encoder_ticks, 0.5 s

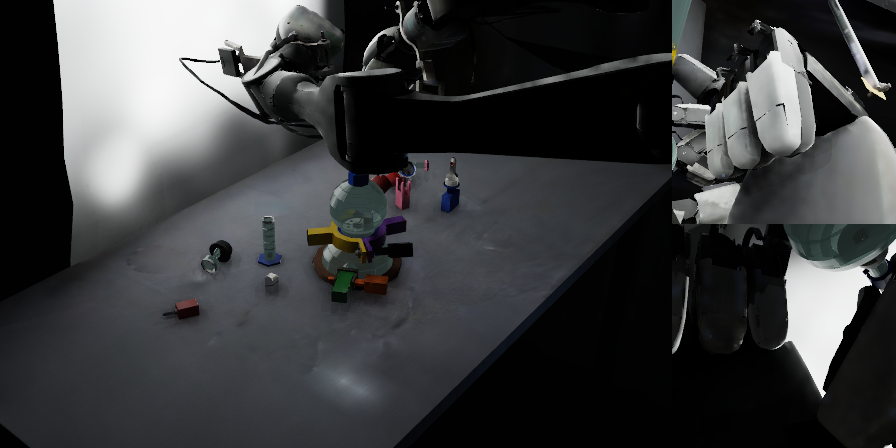R joints -3 -89 72 -51 -85 59, 517 -9 202, 50 70 -51, -58 71 40, 62, tips 42 117 70, 45 30 77, 27 74 5, 40 74 -9, 51 73 -27. L joints 14 -80 99 64 -43 31, 598 30 240, 3 -52 -85, 29 -81 51, 17, tips 36 -94 67, 35 -50 69, 12 -75 5, 24 -76 -10, 38 -77 -26. Camera -248 942 737, 56 -66 -51, -76 -65 0
2008,1033,2867,1469,1084,2722,62,42,117,70,45,30,77,27,74,5,40,74,-9,51,73,-27,2211,1137,3170,2773,1562,2401,17,36,-94,67,35,-50,69,12,-75,5,24,-76,-10,38,-77,-26

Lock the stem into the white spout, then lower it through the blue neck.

2008,1033,2867,1469,1084,2722,18,42,117,70,45,30,77,27,74,5,40,74,-9,51,73,-27,2214,1143,3152,2767,1573,2409,0,36,-94,67,35,-50,69,12,-75,5,24,-76,-10,38,-77,-26
